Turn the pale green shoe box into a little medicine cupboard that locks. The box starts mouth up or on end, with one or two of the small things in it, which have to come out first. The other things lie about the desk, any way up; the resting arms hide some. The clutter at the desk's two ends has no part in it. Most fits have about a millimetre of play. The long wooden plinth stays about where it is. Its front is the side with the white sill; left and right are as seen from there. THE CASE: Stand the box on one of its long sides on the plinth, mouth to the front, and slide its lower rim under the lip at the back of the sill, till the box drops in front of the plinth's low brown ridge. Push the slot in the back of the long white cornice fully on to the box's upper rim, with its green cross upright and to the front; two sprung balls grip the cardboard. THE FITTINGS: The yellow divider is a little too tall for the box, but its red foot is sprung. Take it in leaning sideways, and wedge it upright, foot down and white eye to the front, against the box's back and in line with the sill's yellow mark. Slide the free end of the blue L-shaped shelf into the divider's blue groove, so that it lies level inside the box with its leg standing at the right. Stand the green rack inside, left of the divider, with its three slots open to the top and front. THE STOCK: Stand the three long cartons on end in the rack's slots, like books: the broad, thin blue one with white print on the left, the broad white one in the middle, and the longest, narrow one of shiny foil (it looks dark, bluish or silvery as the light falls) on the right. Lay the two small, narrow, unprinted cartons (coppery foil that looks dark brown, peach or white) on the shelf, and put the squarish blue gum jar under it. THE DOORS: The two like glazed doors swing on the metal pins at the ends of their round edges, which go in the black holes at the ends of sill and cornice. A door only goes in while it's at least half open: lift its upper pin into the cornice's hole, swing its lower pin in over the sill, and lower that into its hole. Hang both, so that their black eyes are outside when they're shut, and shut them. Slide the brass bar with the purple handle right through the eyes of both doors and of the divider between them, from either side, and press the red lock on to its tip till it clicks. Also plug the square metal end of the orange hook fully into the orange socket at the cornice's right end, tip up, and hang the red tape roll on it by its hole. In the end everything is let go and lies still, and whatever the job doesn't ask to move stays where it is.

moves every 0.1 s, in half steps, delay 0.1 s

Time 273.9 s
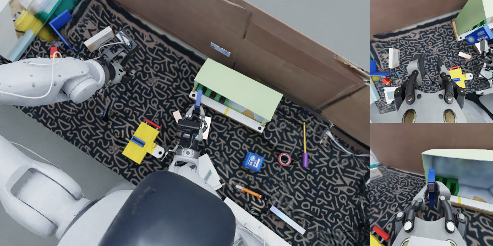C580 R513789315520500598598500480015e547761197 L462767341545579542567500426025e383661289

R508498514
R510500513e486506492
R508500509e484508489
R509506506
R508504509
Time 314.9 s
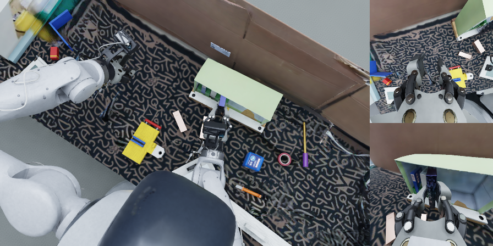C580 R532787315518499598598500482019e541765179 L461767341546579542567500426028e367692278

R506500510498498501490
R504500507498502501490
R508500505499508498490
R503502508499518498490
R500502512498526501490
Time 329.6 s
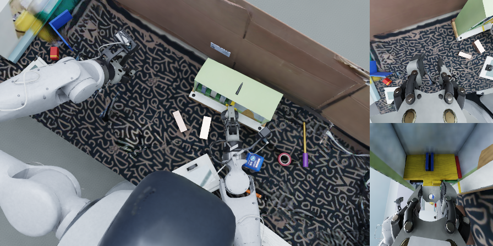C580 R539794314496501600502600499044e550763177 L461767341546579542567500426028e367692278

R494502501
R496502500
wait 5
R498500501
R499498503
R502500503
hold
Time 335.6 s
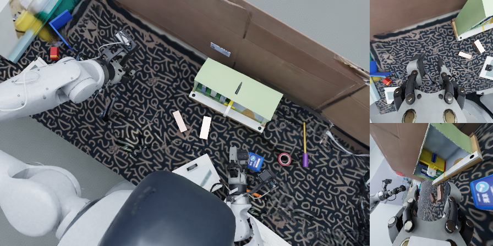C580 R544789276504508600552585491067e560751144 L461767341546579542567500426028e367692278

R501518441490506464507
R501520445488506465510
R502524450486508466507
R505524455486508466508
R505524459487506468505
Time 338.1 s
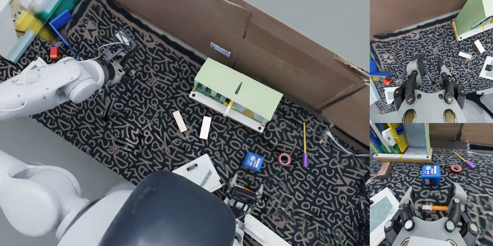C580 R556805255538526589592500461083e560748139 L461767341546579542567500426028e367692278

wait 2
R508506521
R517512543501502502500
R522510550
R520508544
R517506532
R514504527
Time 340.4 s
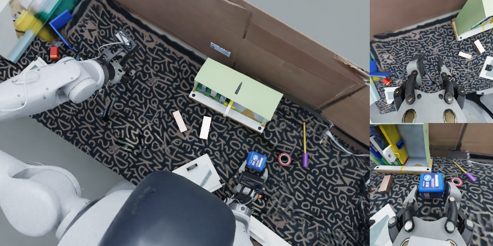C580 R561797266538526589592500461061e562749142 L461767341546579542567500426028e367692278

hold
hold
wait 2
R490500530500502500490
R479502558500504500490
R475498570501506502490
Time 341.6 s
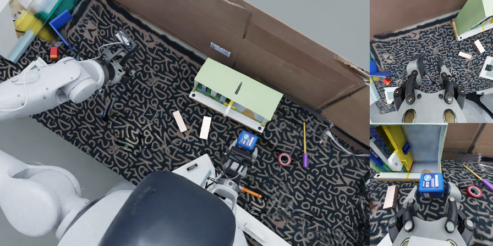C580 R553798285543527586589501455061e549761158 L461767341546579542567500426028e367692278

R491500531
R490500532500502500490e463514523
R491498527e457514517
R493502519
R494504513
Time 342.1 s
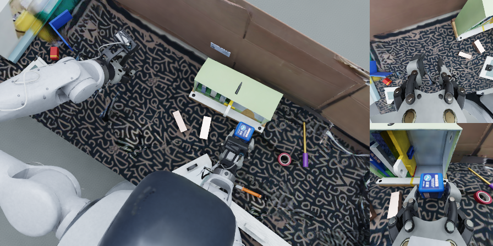C580 R550798292544527586589500454061e542764163 L461767341546579542567500426028e367692278

R497502514500502500490
R496498517e471506511
R493498516e467506511
R496504509498504501490
R499504506
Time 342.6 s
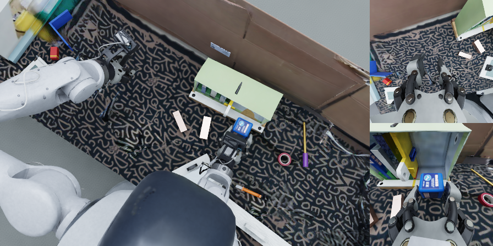C580 R550799295545527585588500453061e538765166 L461767341546579542567500426028e367692278

R500500504
hold
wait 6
R511502521
R521504541
R530502552
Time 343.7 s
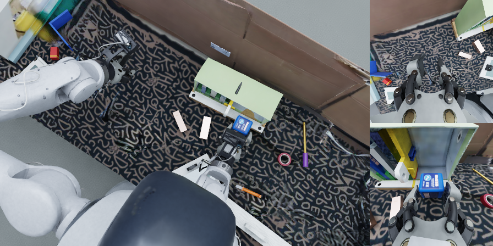C580 R552799301545528585588500453061e538765171 L461767341546579542567500426028e367692278

R530504552501502502490
R530504552
R530502552
R530502552
R530502552
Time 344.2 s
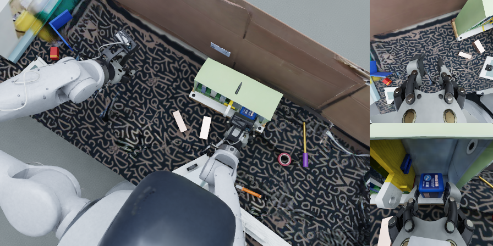C580 R558801312545528585588501453061e539765181 L461767341546579542567500426028e367692278

R523502537
R515500524
R505506508
R502510503
R502510499
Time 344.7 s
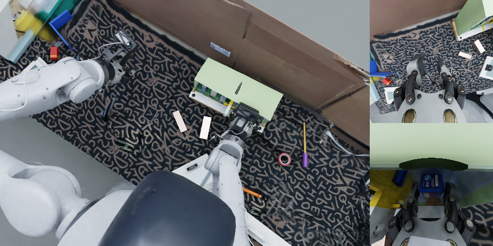C580 R561802318546528585588500452061e539765188 L461767341546579542567500426028e367692278

R502504499
R502500499498500501514
R502500499498500501505
hold
hold
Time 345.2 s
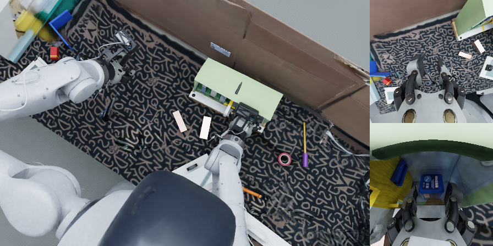C580 R561803318546528584588501452067e539765188 L461767341546579542567500426028e367692278

hold
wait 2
R495500489
R489498479
R481498465
R478496462
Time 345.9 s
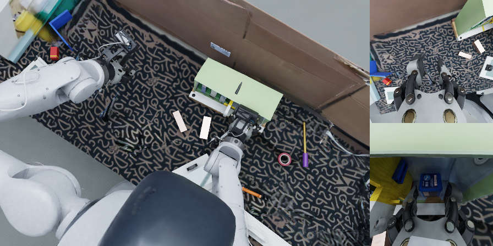C580 R559801313546528584588501452067e539765184 L461767341546579542567500426028e367692278

R482498471
R485498476
R486498478
R487500480
R489500483
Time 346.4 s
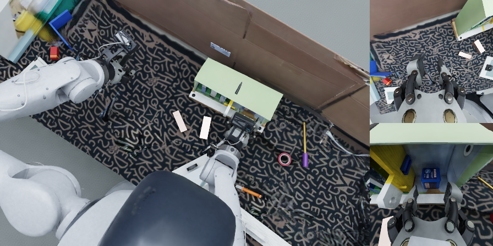C580 R557800308546528584588501452066e538766178 L461767341546579542567500426028e367692278

R491500485e485502483
R491500485e482502483
R491502485
R490498487
R495500492
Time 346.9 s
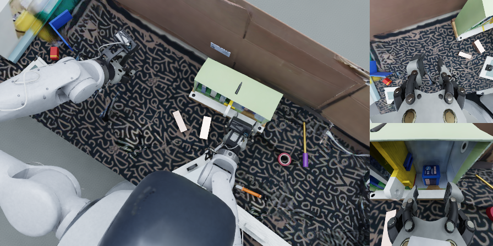C580 R555799305546528584588501452066e537766175 L461767341546579542567500426028e367692278

R497504495
R498504497
R496504498
R496504498
R496504498
R496502498
R496502498
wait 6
R519490481495498503500 L487500494506492499500
R538478460489496505500 L473502491513486499500
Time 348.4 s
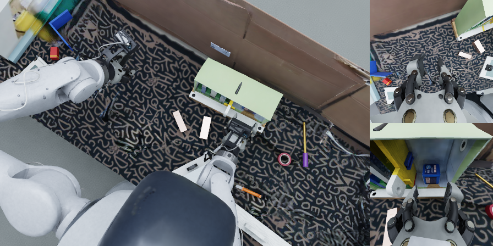C580 R555799303544531584588501453066e538765172 L460766342545577545569502427028e366693276

R554470450488496503500 L470506481513484499500
R537478465492498503500 L480506487508488497500
R536476466492498503500 L481504488508490497500
R542474458489496505500 L474502493513484499500
R554468450488496503500 L471506487515482498500
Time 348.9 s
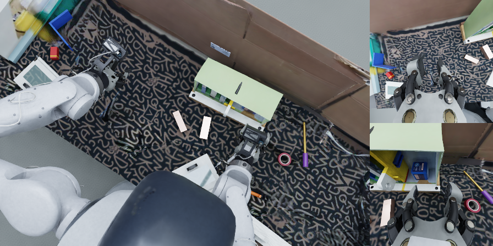C580 R565793293540541582590500456066e548762163 L453767340538570560578510438028e362696269

R536478466491498501500 L483506487508490497500
R535476469492496503500 L482508490506490499500
R540474459489496505500 L475504497513484499500
R557466451488496503500 L471508492512482497500
R536478466492496503500 L482508490506490499500
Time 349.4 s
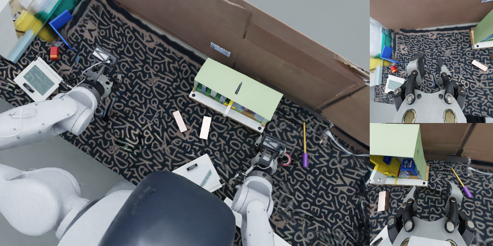C580 R575786281535552578592500460066e560756154 L447767339530562573586514451028e360698264

R538476467491498501500 L484508493508488497500
R539476457486496504500 L478504499512482497500
R553464453488496503500 L476510496511484498500
R538476467493498500500 L489506497508490497500
R538476467493498500500 L486508500506488499500
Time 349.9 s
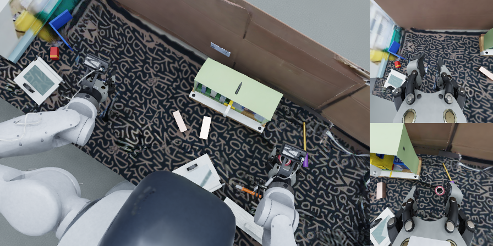C580 R584781273531559574593499462066e567748147 L442768338522555581592516464028e360701262

R539476457487496506500 L477510505511482498500
R555466452488496503500 L476512503511480498500e503564463
R538476470493498500500 L487510501506488499500e501562452
R538478467491498501500 L486510504507486496500
R539474457487496506500e529450475 L477510509510482496500
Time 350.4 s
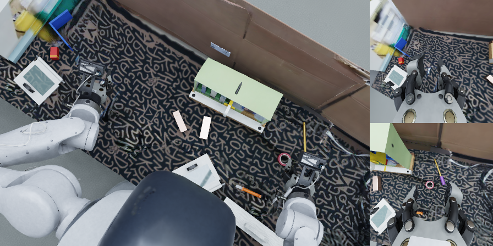C580 R593775262524569568594501466066e574739141 L436770340510546588596519480028e362713254

R555464452487496501500e530444472 L474516507508476495500e527592422
R538476467490496499500 L482510504505484497500e524568440
R538478467491498501500 L486512504504486495500
R544476456489498505500 L479512511510480496500
R557470451488498503500 L478516514510478496500e547572447
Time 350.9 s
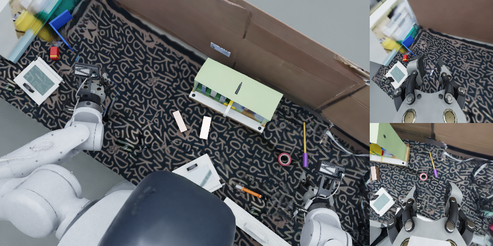C580 R603769251518577561595501470066e578731136 L430773342496538592598517498028e370730241

R538480467491498501500 L485514507504486495500
R519490488 L480518513506480494500
R503498498 L469522522510468494500
L467532530509464492500e601586458
L466536533505464490500
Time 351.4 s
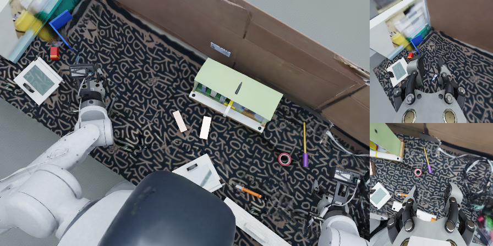C580 R606767248518579559596500471066e578728135 L424777347478533592597513519028e384744234

L460538539504462491500
L459536544504462491500e614560505
L460540546500464488500e606548519
L460542546497468488500
L471530537497476492500
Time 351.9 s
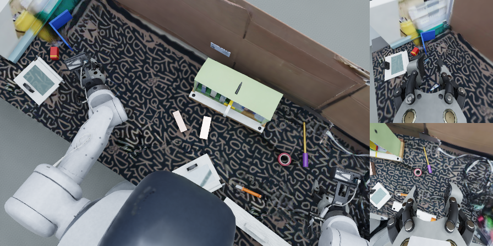C580 R606767248518579559596500470066e578728135 L414788357453535581587504549028e407758235

L470528535495480492500e559516531
L463536539493480488500e559514539
L460538541494480490500
L475524527496488493500
L478516521497494495500
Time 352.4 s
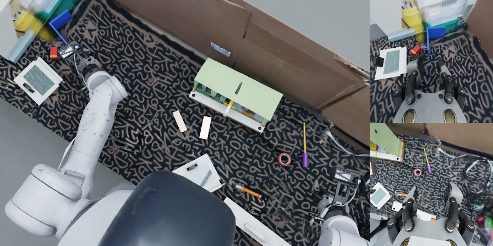C580 R606767248518579559596500470066e578728135 L406796366444543571579501562028e420761245

L472518520494496494500e533502515
L472516520495496496500e539502513
L479516511497494495500
L485512509496498498500
L487508510496498498500
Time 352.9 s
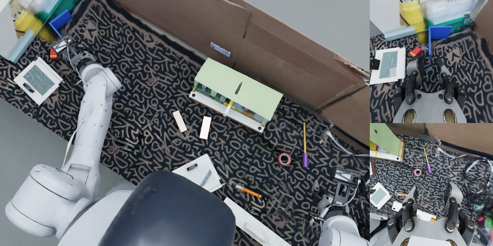C580 R606767248518579559596500470066e578728135 L401800370444547568577501563028e425761248

L486506508e535500507
L488506507e543500504
L491514501497496495500
L490508506
L493504507
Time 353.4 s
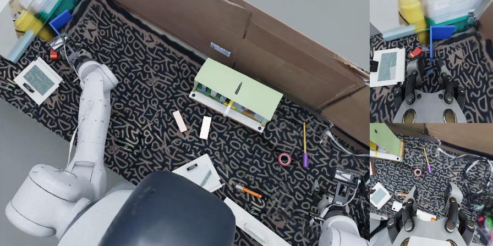C580 R606767248518579559596500470066e578728135 L398801372444549567577501564028e429761250

L495502503e518500503
Le519500500
hold
hold
hold
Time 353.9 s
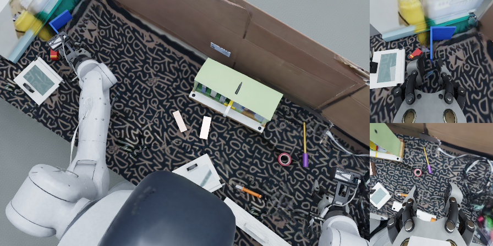C580 R606767248518579559596500470066e578728135 L398802372444549566577501564028e430761252

hold
L486512516
L472524531
L466524533
L471520530
L480516524
L484512517
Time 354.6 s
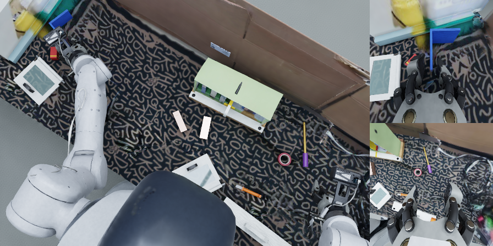C580 R606767248518579559596500470066e578728135 L391808379444549567577501564028e429760259

L492506510
L495500503
L498498501499500498471
L498498501499500498471
L497496502500500500485
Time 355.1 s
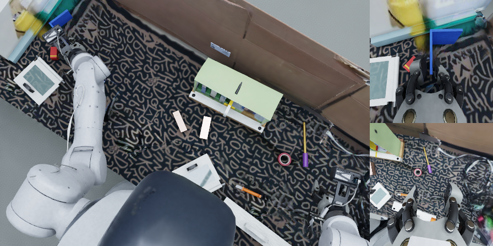C580 R606767248518579559596500470066e578728135 L391808380444550566577501564006e429759260

L498498501500500500494
L498498501500500500494
L500498500500500500494
L500476500
L499454498
L498442501
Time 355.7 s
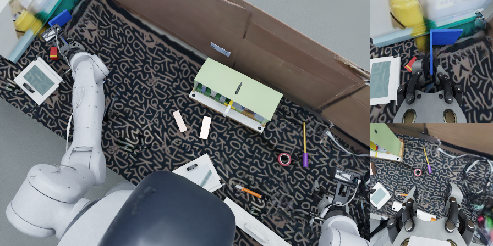C580 R606767248518579559596500470066e578728135 L391804380444551566577501564006e428759260

L499442503
L501466502
L501486502
hold
hold
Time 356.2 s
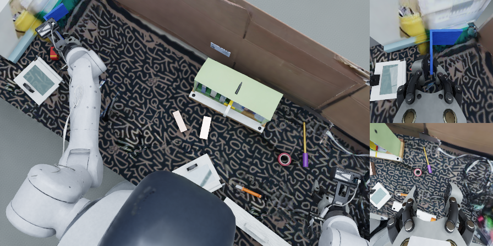C580 R605767249517579560596502471066e577729135 L391796380444548568578501563006e426760255

hold
R476502508506500513500 L524496482505512508494
R454502517513500525500 L550492467509522515494
R460500515513502520500 L547504466506518513494
R460500515512504523500 L544498465506520513494
R448502518513504529500 L552488463511526517494
R462502514511504521500 L543496466507518512494
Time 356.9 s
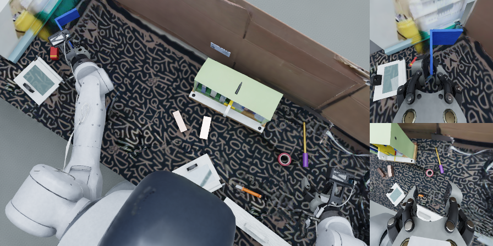C580 R594768252501574567592526470066e573735135 L403794372453536581588508548006e425761243

R460504515511504521494 L543496466506518513494
R448504518514506527494 L553486465511524517494
R458506512511504521500 L544496468505518511494e474494458
R458506512511506521490 L543496466505518511494e467492462
R449504517512510528490 L552482466511526517494
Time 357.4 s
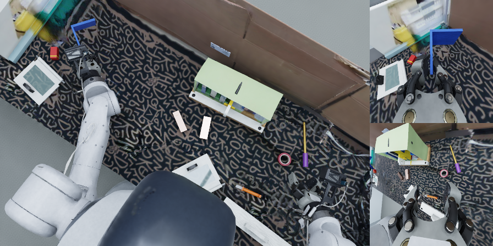C580 R585769255492567574585544470058e566741135 L413791365463526589593515535006e421760231

R456504513509506523494 L542492469506520513494
R458504512511506521489 L541492467506518513494
R451502516514510527490 L555484463511524517494
R458504512509508523494 L544494468507520512494
R458504512509510523489 L541492467507518512494e467486478
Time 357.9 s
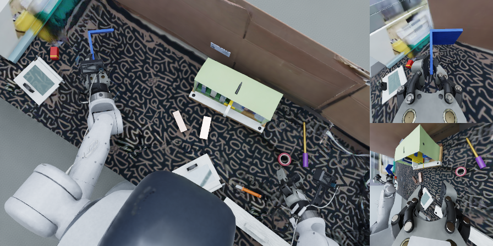C580 R573770259484556581570565469041e556747135 L426787356479513597595527516006e414757222

R449504517511512526490 L552484463511524517494e457484477
R455504511508508521494e462512495 L543490471506520513494
R458502512511510521489 L542492469506520513494
R453504515511514526490 L553484465511524517494
R457504510508510521494 L542492469506518513494
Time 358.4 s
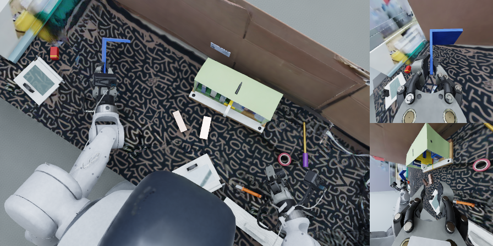C580 R562771262482545587552580470025e544751134 L438784348497504600592539501006e407754218

R458502512508510521500 L542490469506520513494
R451502516511516526500 L552484463509524515494e459482495
R458502512508512521500 L542490469507518512494e465486501
R458502512507512522500 L547490469507520512494
R454502517509516525500 L554484462509526515494
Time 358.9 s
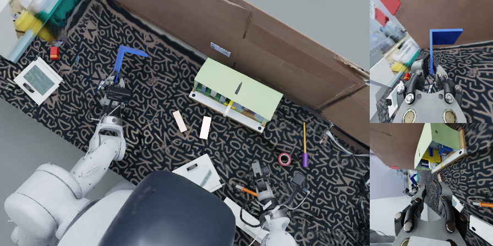C580 R552771266485535592533590471024e530753135 L450780340516498599585551488006e400750216

R458502512507512522500 L542490469506520513494
R460502511508514521500 L542490469508518514494
R453502515509518525500 L554486462511524517494
R457504510507512522500e455492500 L542492469507520512494e471488511
R460504511505514520500e458490500 L542490469507520512494e469488515
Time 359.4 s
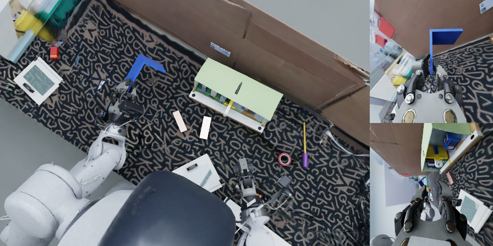C580 R543772268490527596513596474024e518752135 L461778332532494594576561478006e395748216

R455508514506518525500 L554488462509524515494
R460506511504512521500 L542492469506518513494
R460504511504514521500 L539494469506518513494
R456502516506520525500 L551490461509524515494
R460504511504514521500 L542492469507520512494
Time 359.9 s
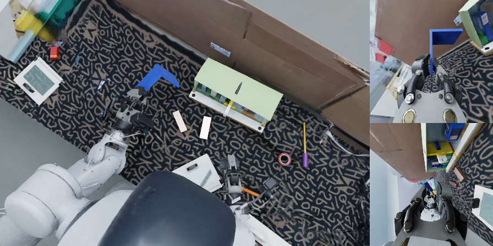C580 R532773272501521598490597479024e507749136 L474775323552492585561573469006e389745220

R482502504501506509500 L542492469507520512494e479492523
L554492462509524515494e475492527
L542494469507518512494
L543492471507518512494
L555490463509524515494
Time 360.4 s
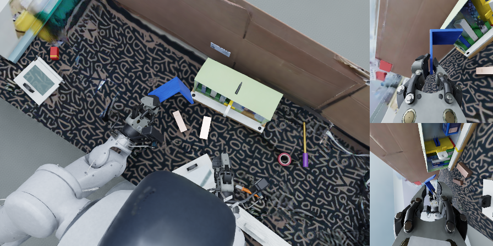C580 R531773272502521598487597479024e502748137 L486773314568494573544583465006e385744224

L542490474507518512494
L541494472507518512494
L554494462509524515494
L541494472507518512494e490500530
L540494473509518511494e491500534
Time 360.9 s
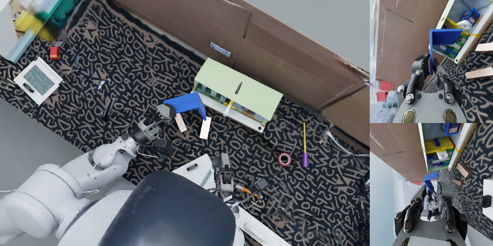C580 R531773272502521598487597479024e502748137 L497772306580499560527590465006e383744230

L554498462511526517494
L541496472507518512494
L541494472508518509494
L553502460509524515494
L540498470509518511494
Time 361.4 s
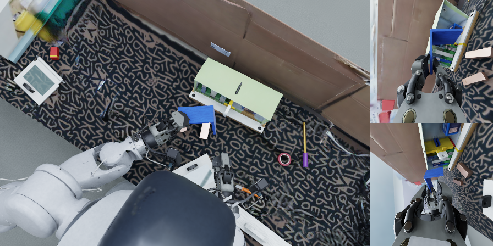C580 R531773272502521598487597479024e502748137 L509773297590506544509595469006e383745237

L540498473508518509494
L545504470508520514494
L543500471507520512494
L524496482503510505494e505504527
L519498488505508504494e504502526
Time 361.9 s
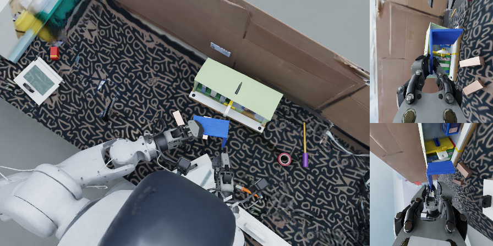C580 R531773272502521598487597479024e502748137 L517774291594513532496596474006e386747243

L521504485504510507494
L521504485504510507494
L518502487503508505494
L515502491502506503494
L514500492501506502494
